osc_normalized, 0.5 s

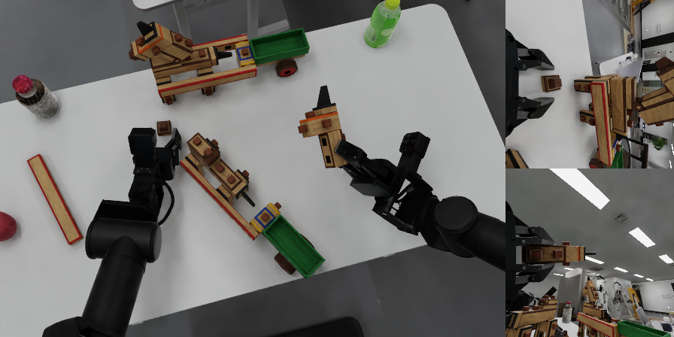R 463 -168 232, 59 66 47, 32 34 -88, 31. L 653 153 24, 83 -24 -50, -28 -96 1, 50. Camera 239 46 1045, 27 -7 -96, -25 -97 0

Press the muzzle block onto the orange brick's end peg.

[0.000, 0.000, 0.000, 0.000, 0.000, 0.000, 1.00, 0.047, -0.013, -0.031, 0.010, -0.006, -0.002, 0.81]
